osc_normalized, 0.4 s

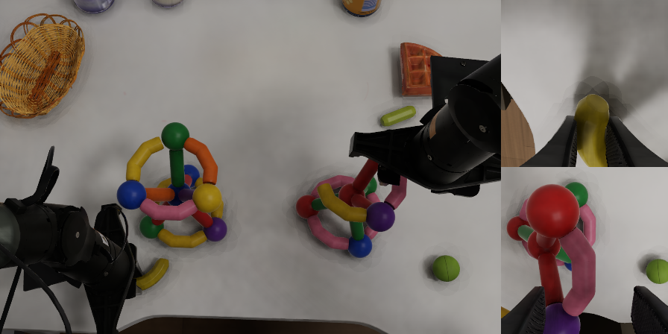R 222 -164 194, 8 6 -100, -13 -99 -7, 50. L 131 170 23, -6 -19 -98, 99 9 -7, 16. Camera -2 4 805, 36 1 -93, 2 -100 -1

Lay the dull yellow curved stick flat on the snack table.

[0.000, 0.000, 0.000, 0.000, 0.000, 0.000, 0.00, -0.004, 0.005, 0.084, -0.001, 0.006, -0.001, 0.99]
